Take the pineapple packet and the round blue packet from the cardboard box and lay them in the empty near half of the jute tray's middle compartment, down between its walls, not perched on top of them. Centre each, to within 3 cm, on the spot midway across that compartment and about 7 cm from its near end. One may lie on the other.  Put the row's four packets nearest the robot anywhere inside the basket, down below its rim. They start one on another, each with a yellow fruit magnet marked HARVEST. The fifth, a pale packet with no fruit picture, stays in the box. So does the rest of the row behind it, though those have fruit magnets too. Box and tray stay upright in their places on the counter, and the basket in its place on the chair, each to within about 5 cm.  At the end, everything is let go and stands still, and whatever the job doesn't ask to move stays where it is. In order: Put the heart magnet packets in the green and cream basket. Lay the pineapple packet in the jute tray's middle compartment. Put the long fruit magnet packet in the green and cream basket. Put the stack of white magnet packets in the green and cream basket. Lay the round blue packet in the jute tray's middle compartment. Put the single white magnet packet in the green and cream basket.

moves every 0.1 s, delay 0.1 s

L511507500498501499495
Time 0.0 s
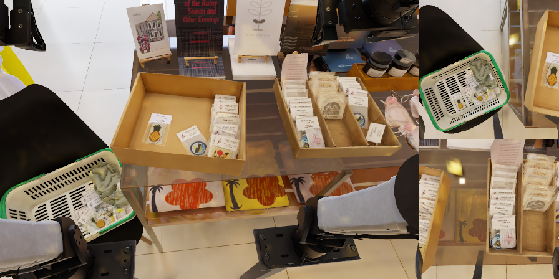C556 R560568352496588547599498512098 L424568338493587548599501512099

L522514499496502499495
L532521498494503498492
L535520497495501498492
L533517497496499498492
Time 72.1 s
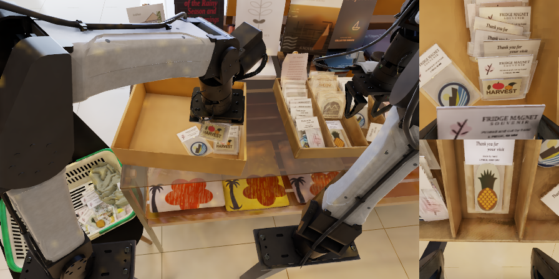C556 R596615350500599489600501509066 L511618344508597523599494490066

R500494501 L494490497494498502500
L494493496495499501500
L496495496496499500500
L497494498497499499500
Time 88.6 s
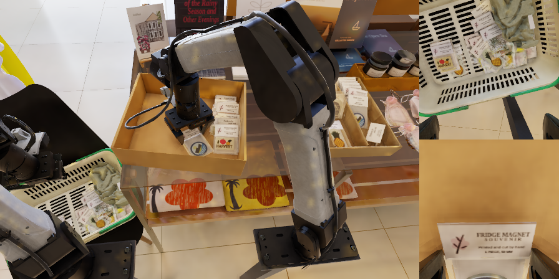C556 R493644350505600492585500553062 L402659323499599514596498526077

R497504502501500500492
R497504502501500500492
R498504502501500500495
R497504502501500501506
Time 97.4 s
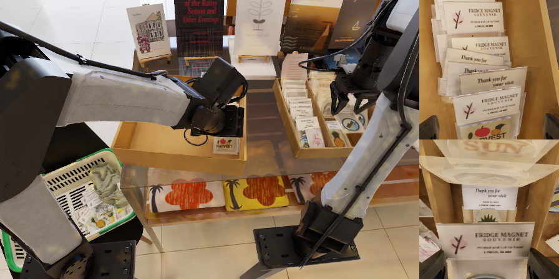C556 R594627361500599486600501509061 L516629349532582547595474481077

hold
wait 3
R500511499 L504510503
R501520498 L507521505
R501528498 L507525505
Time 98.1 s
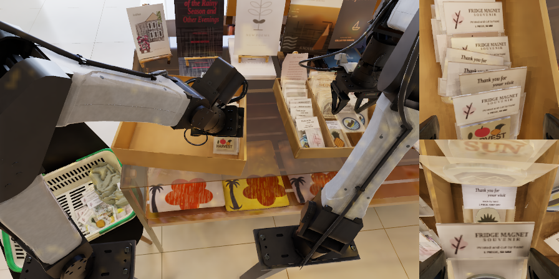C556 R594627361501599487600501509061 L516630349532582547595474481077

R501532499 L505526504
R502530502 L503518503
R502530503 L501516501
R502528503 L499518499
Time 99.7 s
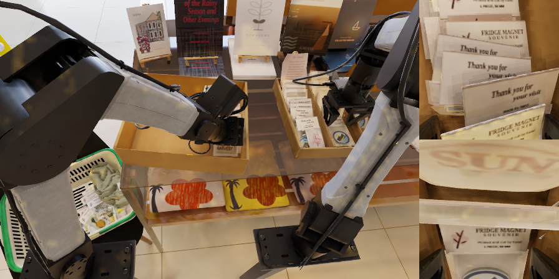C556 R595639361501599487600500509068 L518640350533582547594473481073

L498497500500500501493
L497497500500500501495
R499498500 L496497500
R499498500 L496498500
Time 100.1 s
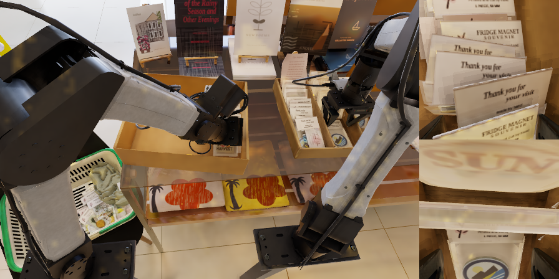C556 R595639360501599487600500509067 L518640350533582546594473480067

L497498500
R500498500 L497498499
L497498499500500501495
L498498500501500501495
L499498501501500500492
L501498502501500500492
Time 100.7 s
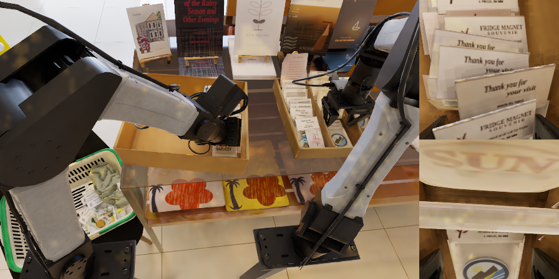C556 R595639360501599487600500509067 L518640349532583546594474480061

L500498502501500500493
L501498502501500500494
L501498502501500500495
L501498502501500500495
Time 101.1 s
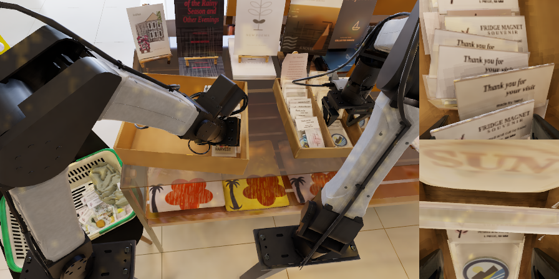C556 R595639360501599487600500509067 L517640349532583546595474481059

R499480500 L498489497500500500506
R499462500 L495480491500499501500
R499440500 L491469489495499504500
R500422502 L490462489490498507500
R498416498500500500531 L490459490484497511500
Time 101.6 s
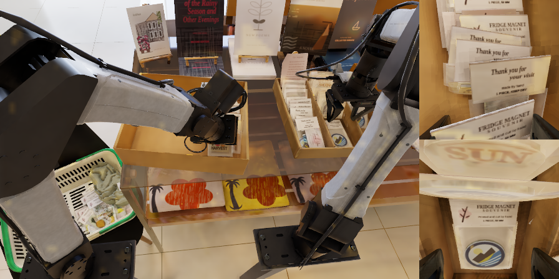C556 R596627363502599489600499509067 L514633347527586543596479482059

R495418492497500501531 L488457490480496514500
R492445486495500503517 L485468487481496513500
R491470484493500503500 L483485484482496512500
R491492484492500504500 L481503483482496512500
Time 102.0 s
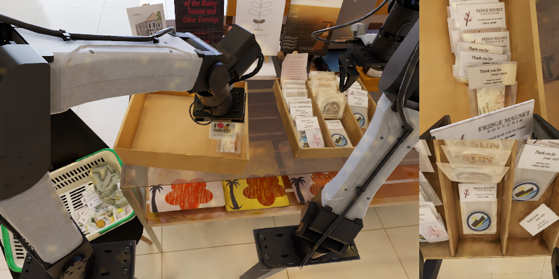C556 R596608364503600491600498509097 L514617346519592535598486485059

R494496490495500502500 L486507487484496510500
R497496496 L492505492487496507500
R498496498 L495502495489497505500
R499496499 L497501496490497504500
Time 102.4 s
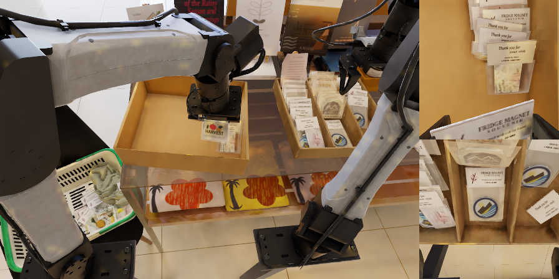C556 R595607361501599487600500509097 L510615343510596526599493488059

R499498500 L498501498491497503500
L500504498492497502500
L501506498493497501500
L502508499494497500500
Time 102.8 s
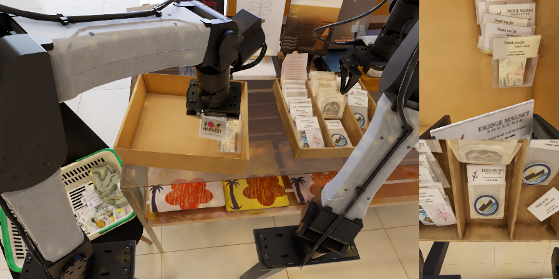C556 R595606361501599487600500509097 L508614343507597523599496488059

L504508501495497499500
L505508502495497499500
L505507502495497499500
L504506501496498499500
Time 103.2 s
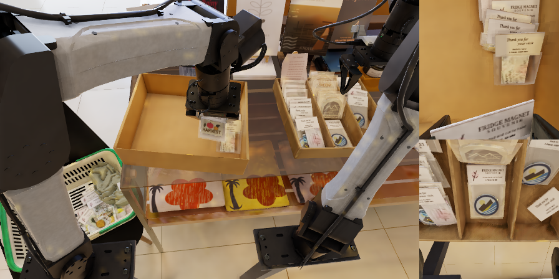C556 R595606361501599487600500509097 L509615343506598521599496490059

L503503500497499498500
L502500499
hold
hold
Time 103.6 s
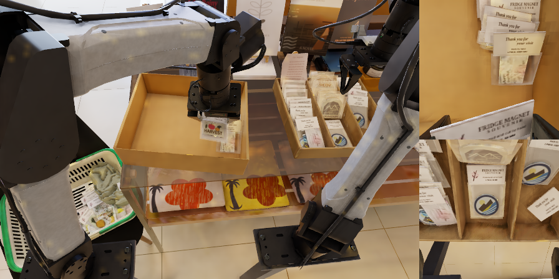C556 R595606361501599487600500509097 L509616343507598518599495491059

hold
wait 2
L487501498500498501500
L474501496500497501500
L460501493499496501500
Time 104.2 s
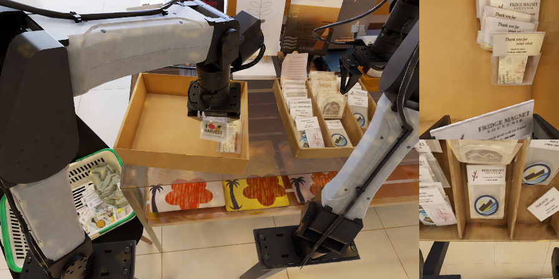C556 R595606361501599487600500509097 L507616343506598517600495493059

L453498489500495500500
L455491490502496497500
L458491490503498497500
L459494490503499498500
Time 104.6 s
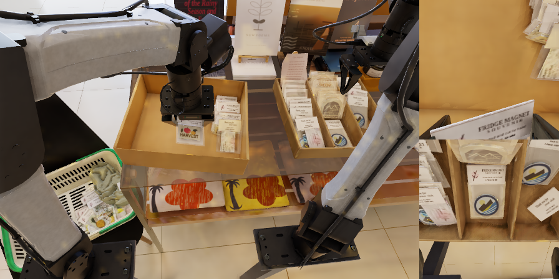C556 R595606361501599487600500509097 L491617340503599515600497502059

L458497489502499498500
L458498489502499498500
L459498490502499498500
L460498490502500499500
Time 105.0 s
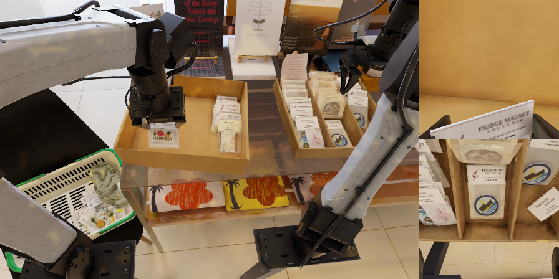C556 R595606361501599487600500509097 L477616337503599514599496509059

L460499489502501499500
L459500488501501499500
L458500487501501499500
L459500487501501499500
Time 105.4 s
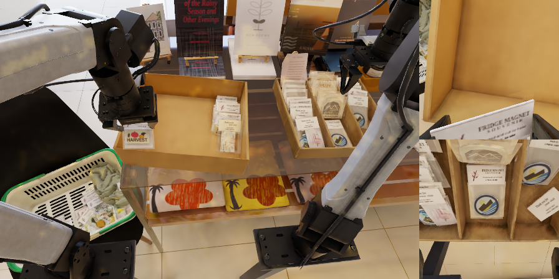C556 R595606361501599487600500509097 L465616336503599515599495515059

L460502484500501500500
L460505483500501500500
L461508482499502500500
L462512482499502500500
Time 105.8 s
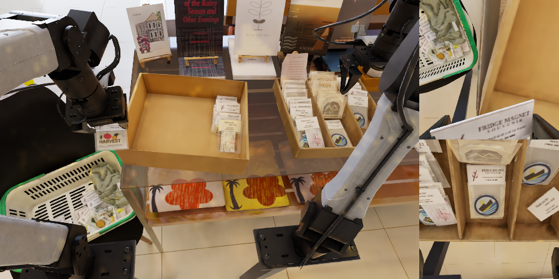C556 R595606361501599487600500509097 L450616334502599515598495521059

L464514483499502500500
L466519484500503499500
L467520488501503499500
L469524490502503500500
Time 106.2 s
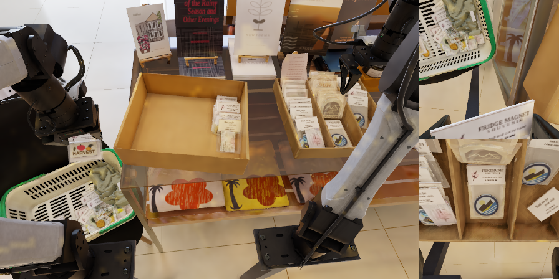C556 R595606361501599487600500509097 L435622328502600509596495528059

L471526495504503500500
L474532496504503500500
L475536498503503500500
L478540499503504500500
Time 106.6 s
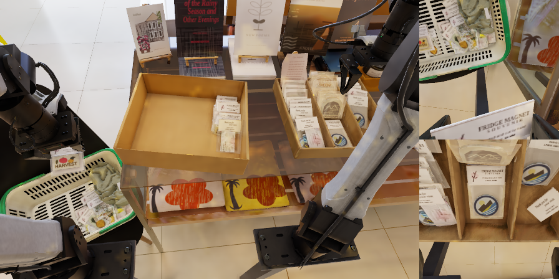C556 R595606361501599487600500509097 L425630325503599510595494532059

L479541500503504500500
L480541500504503501500
L480541501505503501500
L480541501505502501500
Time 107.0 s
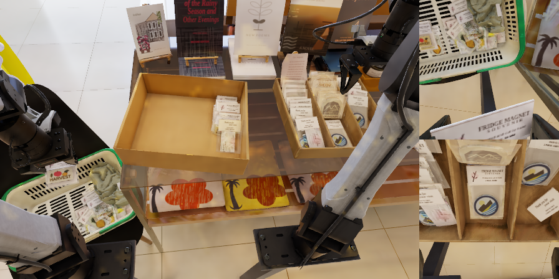C556 R595606361501599487600500509097 L418642323503600508594494534059

L479541502505502501500
L479540502505502502500
L479540501505502502500
L479540500505502502500
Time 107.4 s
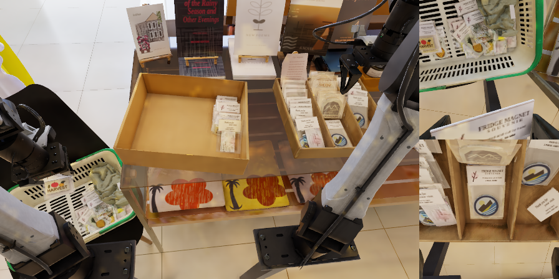C556 R595606361501599487600500509097 L410654322503600509593494537059

L479540500504502502500
L480540499504502502500
L481539500504502502500
L479538500505501502500
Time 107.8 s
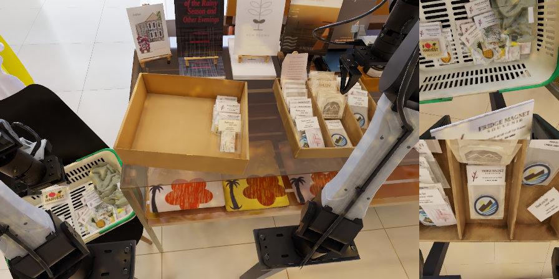C556 R595606361501599487600500509097 L404668320504600508591493540059

L478537502505501502500
L475535504505501503500
L472534507506502504500
L473534506506502504500
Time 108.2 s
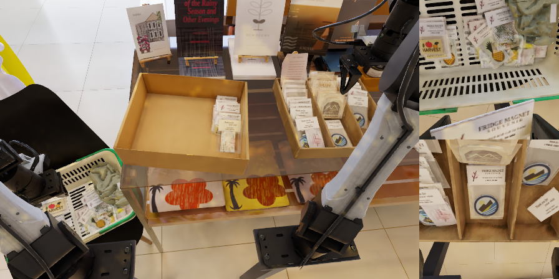C556 R595606361501599487600500509097 L397680318504600508590493543059

L474535504505501503500
L476536503504501503500
L476536503504501503500
L477536501503501502500
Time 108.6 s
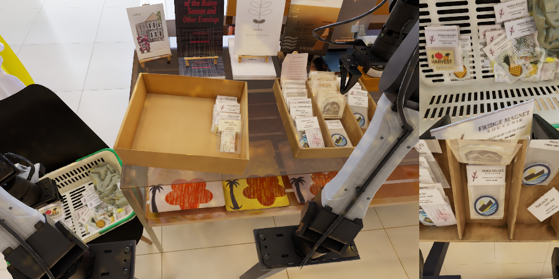C556 R595606361501599487600500509097 L390691317503600509589493545059

L478536500503501502500
L479536499503501502500
L480536498502501501500
L481536498502501501500
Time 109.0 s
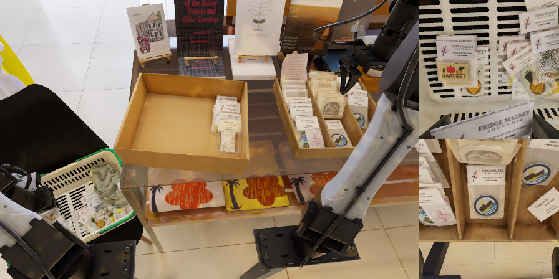C556 R595606361501599487600500509097 L382703316502599510587494548059

L481536498502501501500
L485537497502501500500
L488538496501501500500
L495527497
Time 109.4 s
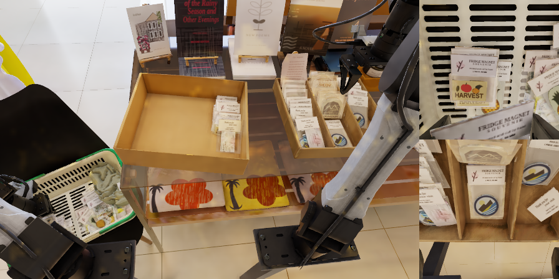C556 R595606361501599487600500509097 L374717315500599511586494551059

L499523498
L500522499
L500518499
L504519497
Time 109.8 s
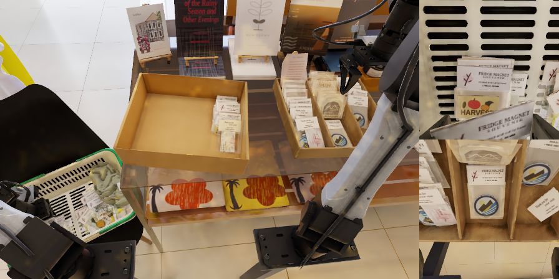C556 R595606361501599487600500509097 L371724315500599511586494551059

L506517497501502499500
L504518499
L505513499
L505511499
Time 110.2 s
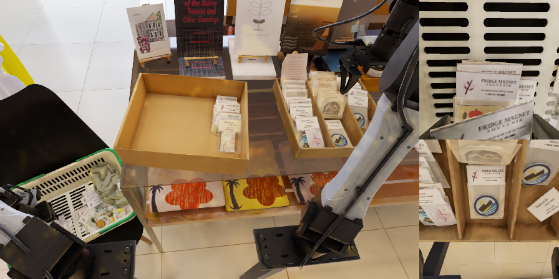C556 R595606361501599487600500509097 L371729314501599510586494551059

L505510500
L505511500
L506512499
L507512499
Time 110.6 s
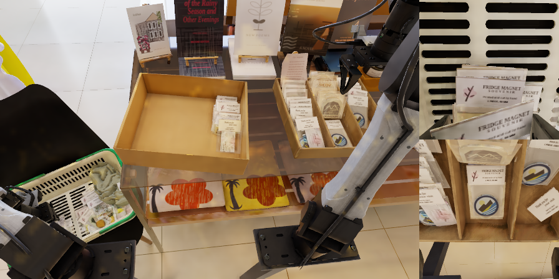C556 R595606361501599487600500509097 L371731315500599511586494551059

L506511499
L506508499
L506505499
L506503499
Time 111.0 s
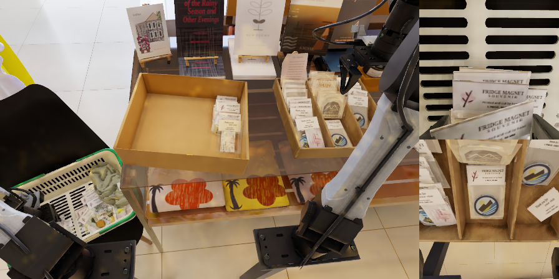C556 R595606361501599487600500509097 L371733314501599510586494551059

L506503499
L506503499
L506503499
L506503499
L507502498
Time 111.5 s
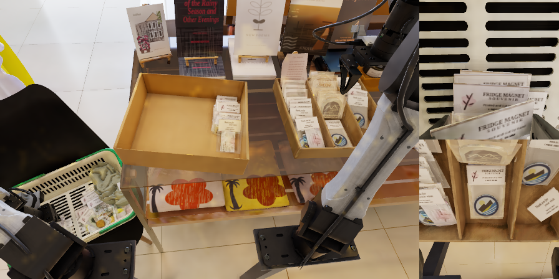C556 R595606361501599487600500509097 L371734315500599511586494550059

L506502497
L506501497
L504501498
L503500499
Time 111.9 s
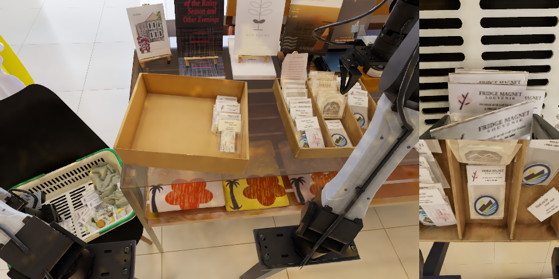C556 R595606361501599487600500509097 L372734314501599512587493549059

hold
hold
hold
hold
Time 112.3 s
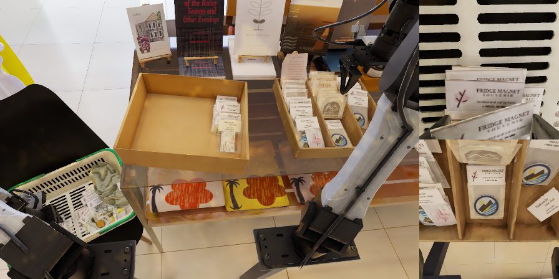C556 R595606361501599487600500509097 L373734314501599512587493549059

hold
L500500500500499500518
L500500500500499500518
L500500500500500500512
hold
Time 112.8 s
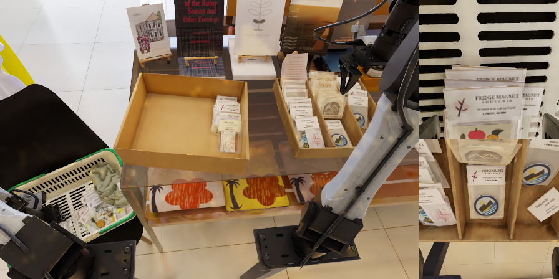C556 R595606361501599487600500509097 L373734314501599512587493549075

hold
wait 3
L499487500
L499474500
L496455502500500501523
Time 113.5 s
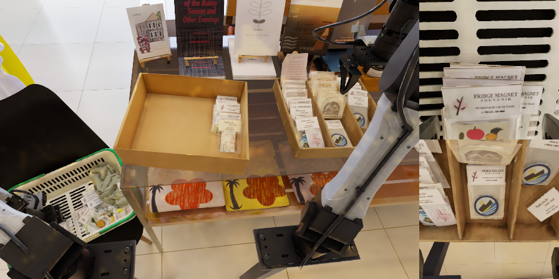C556 R595606361501599487600500509097 L376734312503599510586492550076

L485437508502500503523
L475424514503500506512
L474419514503500506500
L484420509502500503500
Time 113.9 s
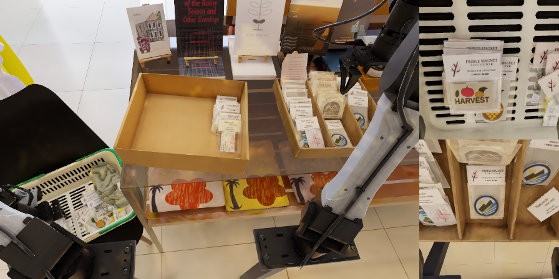C556 R595606361501599487600500509097 L375719313502599511587492549098

L493423504
L498447501
L499468500
L501486499
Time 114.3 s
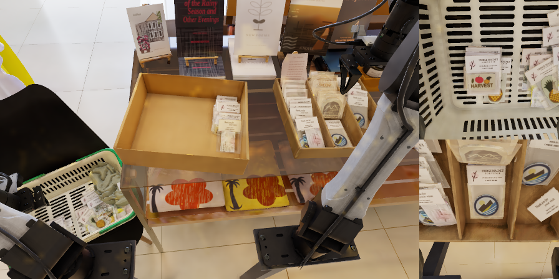C556 R595606361501599487600500509097 L372699315499599513587495549098

L503491498498500497500
L500491500
L499490500
L496491502
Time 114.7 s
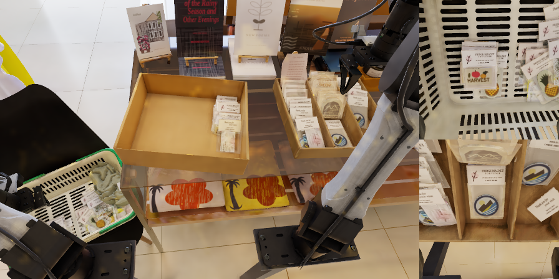C556 R595606361501599487600500509097 L374699314503599511587492549098

L493491504
L492492504
L494495503
L495498502
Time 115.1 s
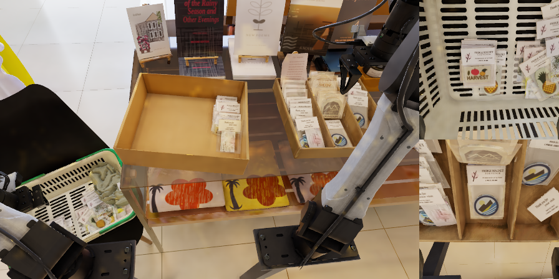C556 R595606361501599487600500509097 L373697314502599511587492549098

L496499502
L497500501
L497500501
L498500501
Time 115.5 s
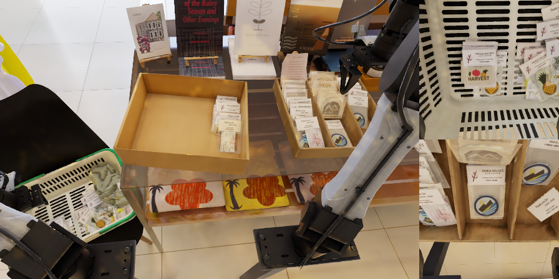C556 R595606361501599487600500509097 L373697314502599511587493549098

L498500501
hold
hold
hold
